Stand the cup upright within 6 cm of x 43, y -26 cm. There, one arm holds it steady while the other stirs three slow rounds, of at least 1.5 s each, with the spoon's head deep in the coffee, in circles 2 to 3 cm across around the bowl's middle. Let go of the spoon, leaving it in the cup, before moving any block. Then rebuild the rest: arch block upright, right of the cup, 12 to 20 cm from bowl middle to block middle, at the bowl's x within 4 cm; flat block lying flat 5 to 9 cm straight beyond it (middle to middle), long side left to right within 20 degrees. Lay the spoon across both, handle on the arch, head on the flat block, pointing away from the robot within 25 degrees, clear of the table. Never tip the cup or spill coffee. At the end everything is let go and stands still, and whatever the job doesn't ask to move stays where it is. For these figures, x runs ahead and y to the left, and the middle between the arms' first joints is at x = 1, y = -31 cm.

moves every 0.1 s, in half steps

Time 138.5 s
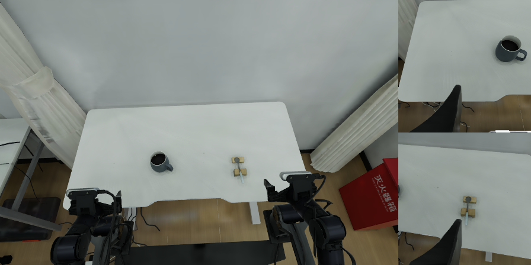C558 R569683316483560578598501520100 L420687304495565576600503504100

R495500510497500502460 L498500520498506504500
R492500521492498503460 L498498539497512507500
R484504538487498506460 L501506587495524518500
R478508552484498508470 L505512627493532526500
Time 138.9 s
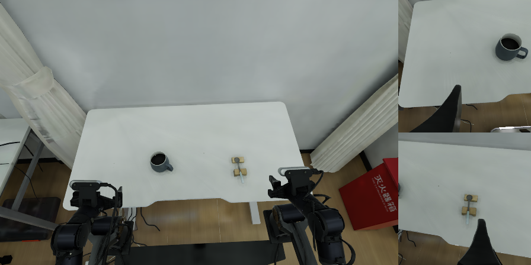C558 R568683319482564575598503520048 L420688312497569572600508496100

R471520566480498510483 L512528651496538538500
R467530575476498510494 L518540656500540545500
R465548576471500511500 L524558650504544547500
R466562573470502509500 L531572643505548546500
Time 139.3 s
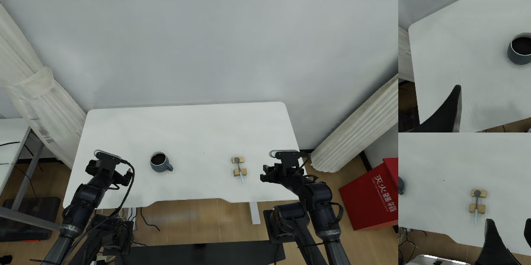C558 R563690330479574564597511520037 L422697336495572569591532473100

R468580565469506508500 L542586627504556536500
R471590559471508506500 L550596613502560525500
R474598549473510505500 L558602591499564506500
R477602543473510503500 L564608578495564492500
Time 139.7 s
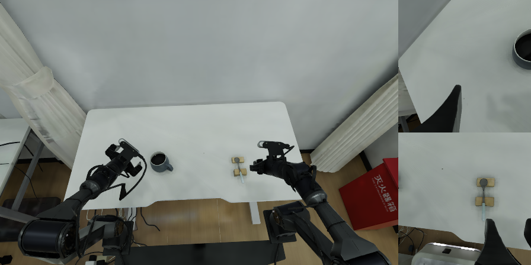C558 R559705339479584550598517514037 L428715354506574567572543446100

R478606533478510502500 L574606557490564469500
R481608526479512501500 L577596546488562455500
R484606520486512500500 L569576539491554442500
R486602519490512499500 L561562530493548436500
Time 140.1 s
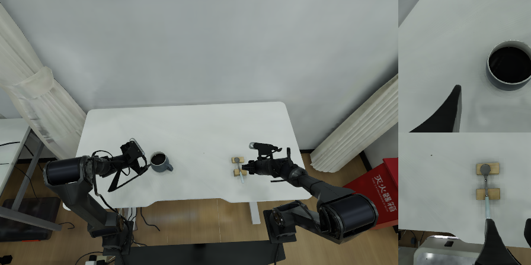C558 R556724343482590539598517506037 L438733362543573553558522421100

R490588514496510498500 L549548521496542434500
R494576513498510497500 L539538513496538434500
R498558508500508496500 L527524505498528444500
R499546506502506496500 L519514497498522456500
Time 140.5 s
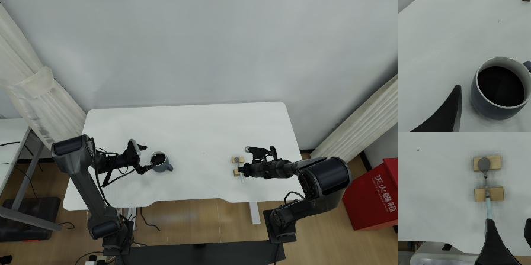C558 R555736345486591539599515502037 L443741365573555540546503411100

R499528503 L514502496500512474500
R500514500 L510496496500506486500
R501506497 L506494498500502493500
R502506496 L504494500498502494500
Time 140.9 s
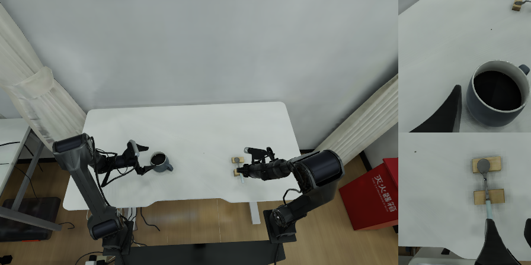C558 R555737345486591540599514501037 L444741364578550537543500410100

R501506494 L504496500
R501506494 L504496500
R502504496 L504496500
hold
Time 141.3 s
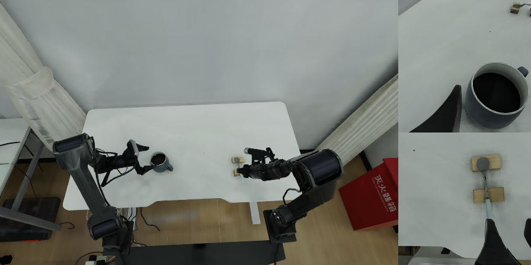C558 R555738345487591540599514500037 L445741364579549537543499410100

hold
hold
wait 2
R497508499497498499500 L506506501
R496516498493496497500 L510512505
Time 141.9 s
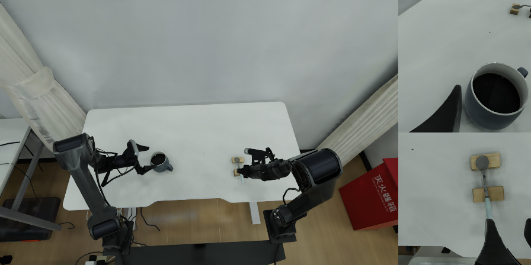C558 R555739344487592538599514499037 L445741364579549536543498410100

R491534496491492494500 L520526509
R487548499489490490500 L528536515
R482558502488486489500 L530544517
R479562504490486488500 L528546518
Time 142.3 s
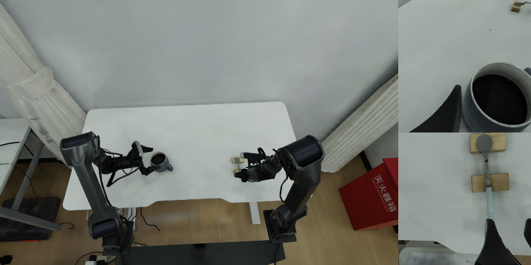C558 R554748342491595529600508503037 L449747366580548536542496410100

R483540506495490492500 L517532513
R486538509496492493500 L511520510
R488538510497492495500 L507514507
R488538510497492495500 L506512506
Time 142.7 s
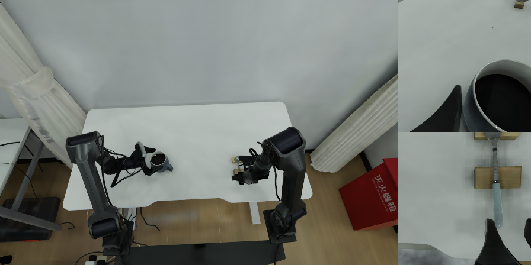C558 R553756341495597524600503507037 L451751367580548536543497410100

R490532514498494497500 L505510504
R490526514500494496500 L504506502
R491522515 L502504503
R491518513 L502502503
